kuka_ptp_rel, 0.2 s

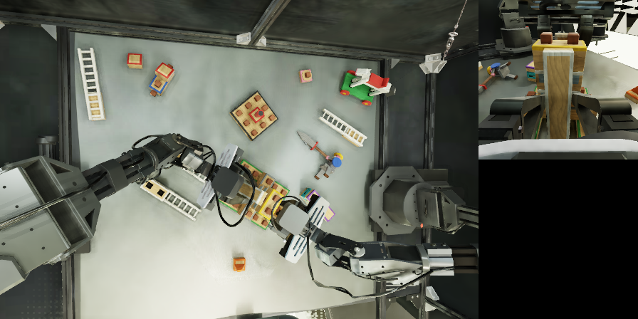R joints 9 6 26 -27 42 59, -3 -51 89, 25 37 -90, -85 53 -2, 31. L joints 28 20 40 -110 62 153, 46 15 82, -47 -84 -26, -87 49 0, 31. Camera 144 198 711, -3 -24 -97, 1 -97 24

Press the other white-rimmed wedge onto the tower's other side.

R: PTP_REL {A1 -0.03, A2 0.09, A3 -0.14, A4 0.02, A5 0.00, A6 0.00}
R: GRIP(0.0)
L: PTP_REL {A1 0.07, A2 0.00, A3 0.00, A4 0.16, A5 0.08, A6 -0.02}
L: GRIP(0.0)
